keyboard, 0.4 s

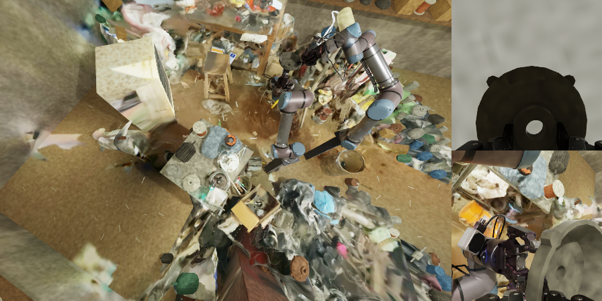R 507 866 874, -63 77 5, -75 -63 18, 18. L 444 905 880, -1 -100 7, -16 -7 -98, 50. Camera 1449, 0 96 28, 100 0 0

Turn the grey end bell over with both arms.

R> a2 s2 i1 x18 L> a2 s1 i1 x40
